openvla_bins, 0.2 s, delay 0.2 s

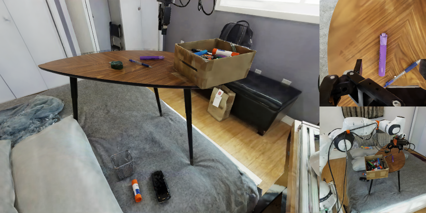R 10 -337 700, -11 80 59, 14 60 -79, 82. Camera 279, 2 -80 -60

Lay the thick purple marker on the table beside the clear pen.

128 128 128 128 128 128 254
